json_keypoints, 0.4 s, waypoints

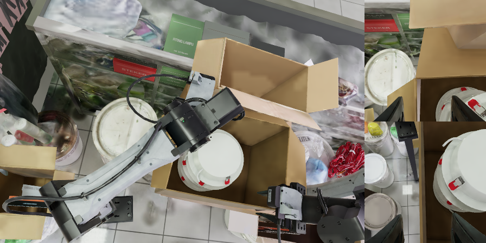R -11 -99 287, 15 62 -77, 98 -21 2, 44. L 233 62 285, 57 -16 -81, -25 -97 1, 43. Camera -5 206 892, 31 -19 -93, -6 -98 18
{"right": {"points": [-29.4, -173.9, 378.9, -42.6, -92.0, 286.4, 20.4, -105.8, 287.7]}, "left": {"points": [164.8, 81.4, 382.0, 224.9, 32.1, 285.3, 240.5, 92.8, 284.4]}}

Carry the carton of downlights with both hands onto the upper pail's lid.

{"right": {"points": [-31.1, -173.9, 342.0, -43.8, -92.3, 249.2, 18.6, -106.5, 250.3]}, "left": {"points": [159.3, 89.7, 332.0, 221.0, 42.5, 235.2, 237.0, 103.9, 236.2]}}
